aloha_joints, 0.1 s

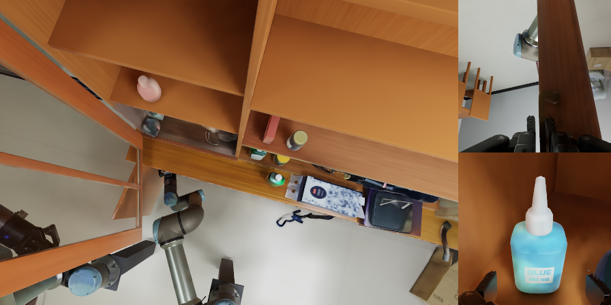R joints 122 9 63 -219 -97 186, 637 209 67, 77 32 -55, 38 -92 0, 86. L joints 85 -100 57 -14 -141 132, 197 212 1063, -42 -74 -53, 87 -50 0, 12. Camera 444 -223 1919, 18 4 -98, 22 -98 0
[1.481, -1.742, 0.995, -0.238, -2.454, 2.302, 0.14, 2.129, 0.161, 1.095, -3.819, -1.702, 3.243, 0.98]

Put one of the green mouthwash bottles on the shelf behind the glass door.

[1.481, -1.742, 0.995, -0.238, -2.454, 2.302, 0.13, 2.136, 0.115, 1.199, -3.879, -1.705, 3.246, 0.98]
